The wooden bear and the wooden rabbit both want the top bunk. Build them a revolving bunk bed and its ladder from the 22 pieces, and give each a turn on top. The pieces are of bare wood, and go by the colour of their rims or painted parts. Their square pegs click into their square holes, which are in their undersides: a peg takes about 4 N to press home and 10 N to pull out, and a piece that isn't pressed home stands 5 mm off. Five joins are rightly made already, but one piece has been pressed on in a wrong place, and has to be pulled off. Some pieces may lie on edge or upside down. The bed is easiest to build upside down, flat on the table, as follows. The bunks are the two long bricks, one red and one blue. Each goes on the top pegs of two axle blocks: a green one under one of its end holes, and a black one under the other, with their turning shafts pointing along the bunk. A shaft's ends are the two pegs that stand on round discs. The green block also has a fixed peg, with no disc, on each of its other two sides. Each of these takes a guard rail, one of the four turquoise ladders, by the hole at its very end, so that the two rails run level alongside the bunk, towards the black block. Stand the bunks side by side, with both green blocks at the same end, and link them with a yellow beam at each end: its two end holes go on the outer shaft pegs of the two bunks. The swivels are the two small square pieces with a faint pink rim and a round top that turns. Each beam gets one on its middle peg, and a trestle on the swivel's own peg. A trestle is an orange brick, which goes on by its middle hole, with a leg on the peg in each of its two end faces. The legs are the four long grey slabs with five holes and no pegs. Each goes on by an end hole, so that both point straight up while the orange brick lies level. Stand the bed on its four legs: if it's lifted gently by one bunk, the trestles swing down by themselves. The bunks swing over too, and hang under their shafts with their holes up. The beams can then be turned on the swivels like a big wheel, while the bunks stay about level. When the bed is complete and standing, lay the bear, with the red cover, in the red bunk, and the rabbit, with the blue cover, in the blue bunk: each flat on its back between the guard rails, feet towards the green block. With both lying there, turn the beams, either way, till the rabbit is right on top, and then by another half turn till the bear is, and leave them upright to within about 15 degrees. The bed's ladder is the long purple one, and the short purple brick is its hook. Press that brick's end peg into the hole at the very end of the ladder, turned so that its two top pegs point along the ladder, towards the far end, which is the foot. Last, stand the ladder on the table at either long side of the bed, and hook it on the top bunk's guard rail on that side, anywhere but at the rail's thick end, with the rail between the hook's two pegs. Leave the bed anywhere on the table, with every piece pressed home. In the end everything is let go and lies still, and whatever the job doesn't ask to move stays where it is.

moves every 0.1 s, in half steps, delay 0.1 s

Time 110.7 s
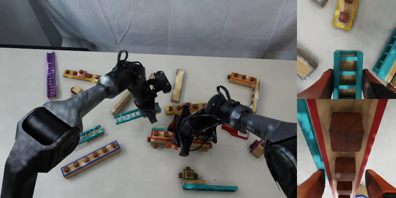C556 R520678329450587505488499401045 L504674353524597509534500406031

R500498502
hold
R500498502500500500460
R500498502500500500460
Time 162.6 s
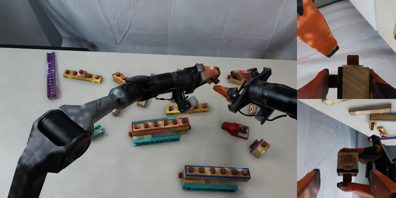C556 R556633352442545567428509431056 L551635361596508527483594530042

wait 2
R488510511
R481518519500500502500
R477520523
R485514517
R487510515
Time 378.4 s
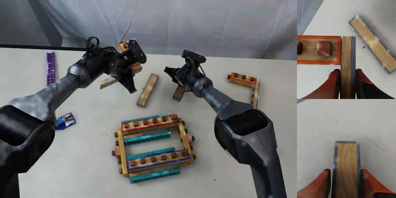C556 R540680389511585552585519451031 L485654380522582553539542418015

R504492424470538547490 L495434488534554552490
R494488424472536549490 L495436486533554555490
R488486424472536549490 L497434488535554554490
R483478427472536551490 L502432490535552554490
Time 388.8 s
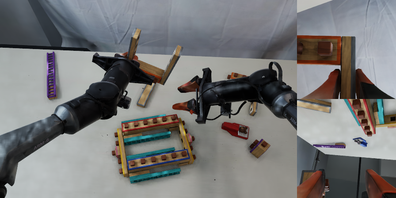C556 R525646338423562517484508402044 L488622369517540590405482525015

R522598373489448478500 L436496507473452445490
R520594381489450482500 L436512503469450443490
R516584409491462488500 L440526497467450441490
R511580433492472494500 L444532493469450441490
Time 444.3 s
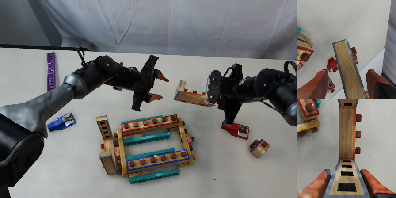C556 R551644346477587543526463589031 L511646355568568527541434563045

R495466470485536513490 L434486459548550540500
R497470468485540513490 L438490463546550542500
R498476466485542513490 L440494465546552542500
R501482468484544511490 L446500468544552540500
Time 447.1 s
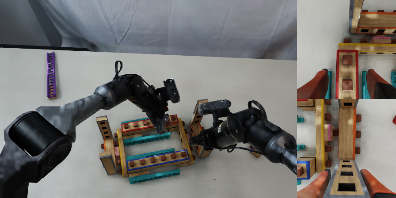C556 R547663320493597525599503515031 L517671344550586508517500401045

R504504504 L506510500
R504504504 L506508500
R504502502 L504506500
hold
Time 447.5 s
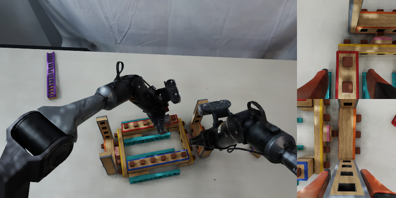C556 R548663321494596526599502517031 L518672344550586508517499401045

hold
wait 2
L508514502
L514526503500498502500
L518532503
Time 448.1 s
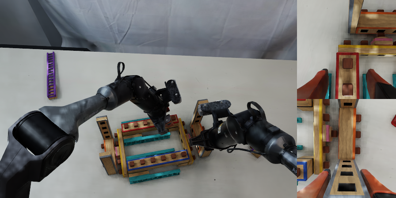C556 R548663321494596526599502517031 L519673344550586508517500401045

L514524501
L510520502
L506516504
L506516504
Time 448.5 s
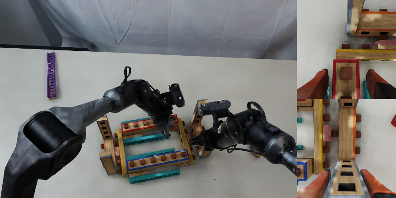C556 R548663321494596526599502517031 L522677344549587508517500401045

L508516504
L508516502
L506514502
L504512502
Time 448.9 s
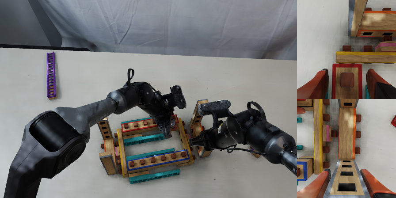C556 R548663321494596526599502517031 L523680344549587508517500401045

L504506502
hold
L500498500
hold
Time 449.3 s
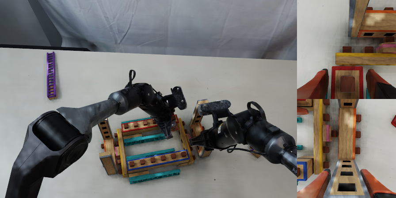C556 R548663321494596526599502517031 L523681345549587508517500401045

L498498500500500500460
L498498500500500500460
L498498500500500500469
L498498500500500500469
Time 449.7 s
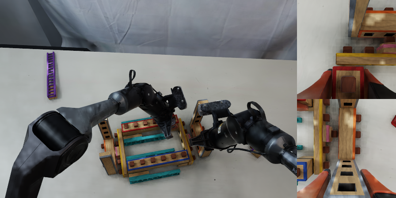C556 R548663321494596526599502517031 L523681345549587509517500401031

L498498500500500500469
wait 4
R496500498
R494500498502500498490
R496500498
hold
R498498500
R496498502
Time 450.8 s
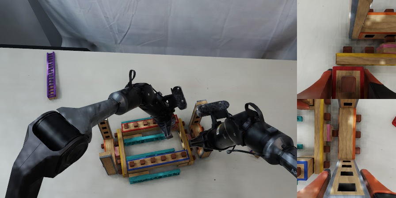C556 R547663320495596526598501518031 L523681345549587509517500401031

hold
hold
R498500502
R496500500
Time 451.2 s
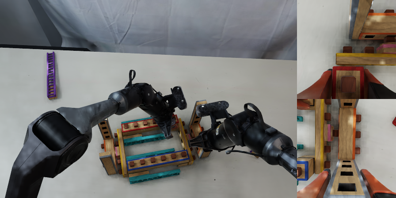C556 R547663320495596526598501517031 L523681345549587509517500401031

R494500500
R494502500
R496502500
R496502500
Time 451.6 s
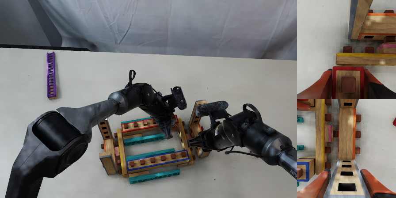C556 R547663320495596527599500517031 L523681345549587509517500401031

R496502500
R496502500
hold
hold
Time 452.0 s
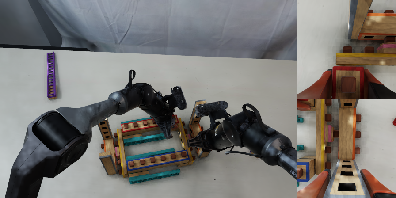C556 R547663320495596527599500517031 L523681345549587509517500401031

hold
hold
hold
hold
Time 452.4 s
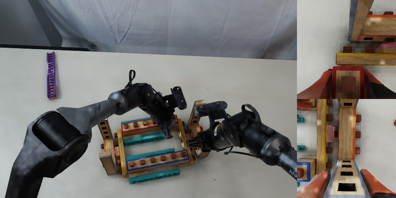C556 R546664320495596527598500517031 L523681345549587509517500401031

hold
R496500500 L502498500
R490500498
R484498499500502502490 L504496502500498498490
R482498499 L506494504
R476498499500498506490 L508490508502494496490
R470496499500496508490 L513488511502492494490
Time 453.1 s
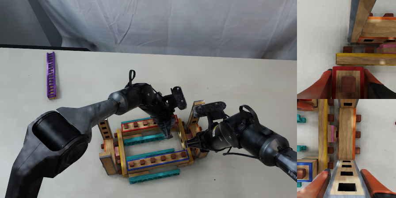C556 R545664320496596527599500517031 L523681345549587509517500401031

R464496500500498508490 L515484515504492494490
R460496500500502510490 L517482517504490492490
R466496502500502510490 L519482515504492492490
R470496501502498508490 L519482515504492492490
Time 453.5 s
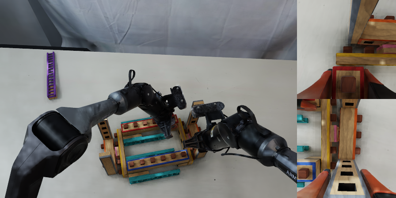C556 R544664320495596527599501516031 L523681345549587509518500402031

R470496501502496508490 L519480517506492492490
R470496503502494510490 L521480517506492492490
R470494503502496510490 L521480517506492492490
R470496501502498508490 L521480517506492492490
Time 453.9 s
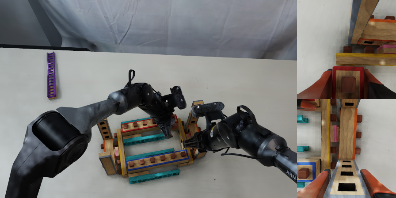C556 R544664320495596527599501516031 L523681345549587509518500402031

R478496501502498506490 L517484511504494494490
R484498501500498504490 L512488509504496496490
R490498500 L508492506502498496490
R496498502500500502490 L506496502502500498490
R502498502500500500490 L504498500500502500490
R504500502 L502500498
R506500500500500498490 L502502498
R508500500 L500502496500502502490
R506500500 L500502496
R506500498 L500502496
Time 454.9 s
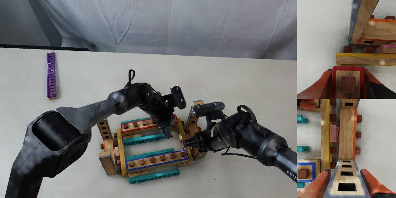C556 R544664320495596527599501516031 L523681345549587509518500402031

L500502496
L500502496
L500502496
hold
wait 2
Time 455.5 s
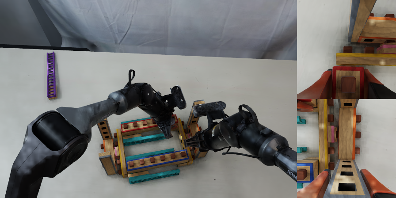C556 R545664320495596527599501515031 L523681345549587509518500402031

R500500498498496498490
R498500500 L502500498
R490500498498496500490 L504498500500500498490
R484498499498498502490 L506496502
